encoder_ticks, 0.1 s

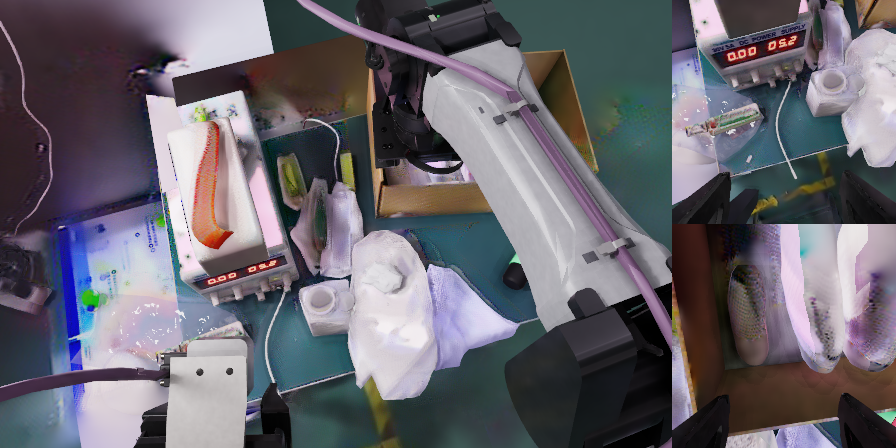R joints 24 130 124 -75 12 17, 451 -73 145, 23 -13 -96, 7 -99 15, 56. L joints -73 61 60 -80 -38 -75, 149 97 223, 62 6 -78, 9 -100 -1, 56. Camera 149 -4 660, 36 6 -93, 7 -100 -3
2316,3522,3458,1195,2189,2243,56,1221,2739,2730,1141,1619,1200,56

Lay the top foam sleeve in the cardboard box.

2368,3506,3473,1172,2143,2318,56,1221,2739,2730,1141,1619,1200,56
